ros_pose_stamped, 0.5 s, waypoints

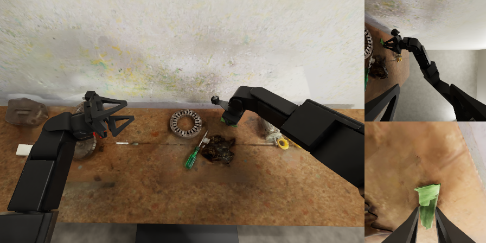R 574 -183 13, -1 -1 -100, 82 -57 0, 24. L 467 185 255, 35 -94 0, 0 0 100, 73. Base. Camera 217 27 639, 50 0 -87, 0 -100 0
right_pose: {position: {x: 0.5745, y: -0.1826, z: 0.0132}, orientation: {x: 0.887, y: 0.461, z: -0.004, w: 0.002}}
right_gripper: {position: 0.0237}
left_pose: {position: {x: 0.4672, y: 0.1851, z: 0.2546}, orientation: {x: 0.698, y: 0.123, z: 0.125, w: 0.695}}
left_gripper: {position: 0.0729}
base: {forward: 0.0000, left: 0.0000, turn_left: 0.000}

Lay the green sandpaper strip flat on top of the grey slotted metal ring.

right_pose: {position: {x: 0.5720, y: -0.1468, z: 0.0365}, orientation: {x: 0.889, y: 0.457, z: -0.015, w: 0.001}}
right_gripper: {position: 0.0177}
left_pose: {position: {x: 0.4673, y: 0.1850, z: 0.2544}, orientation: {x: 0.698, y: 0.122, z: 0.125, w: 0.694}}
left_gripper: {position: 0.0725}
